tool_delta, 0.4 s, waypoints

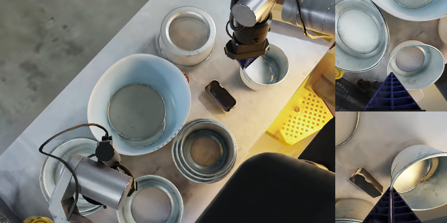R 237 993 381, 6 99 -16, 99 -3 16, 4. L -135 920 5, 0 100 -1, 100 0 9, 0. Camera 1087, 0 97 23, 100 0 0

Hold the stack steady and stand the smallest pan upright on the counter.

R506501517500500500496 L502501498500501500500
